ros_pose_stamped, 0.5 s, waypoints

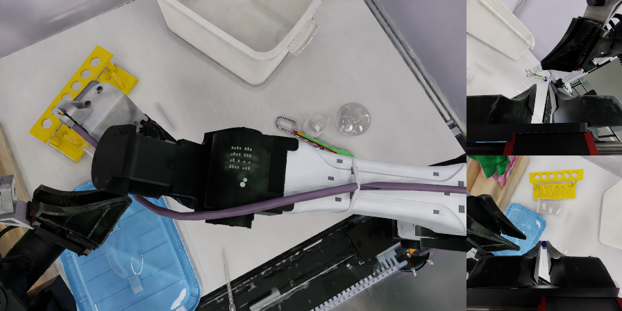R 307 78 255, 62 39 -68, 49 -87 -6, 11. L 279 140 232, 34 -93 10, -66 -16 74, 33. Camera 156 9 757, 18 -10 -98, -47 -88 1
right_pose: {position: {x: 0.3068, y: 0.0782, z: 0.2553}, orientation: {x: -0.890, y: -0.221, z: -0.379, w: 0.126}}
right_gripper: {position: 0.0113}
left_pose: {position: {x: 0.2794, y: 0.1404, z: 0.2324}, orientation: {x: 0.657, y: -0.127, z: 0.386, w: 0.635}}
left_gripper: {position: 0.0331}

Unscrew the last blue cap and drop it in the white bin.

right_pose: {position: {x: 0.3197, y: 0.0906, z: 0.2754}, orientation: {x: -0.859, y: -0.234, z: -0.438, w: 0.122}}
right_gripper: {position: 0.0000}
left_pose: {position: {x: 0.2845, y: 0.1001, z: 0.2399}, orientation: {x: 0.652, y: -0.118, z: 0.320, w: 0.677}}
left_gripper: {position: 0.0344}
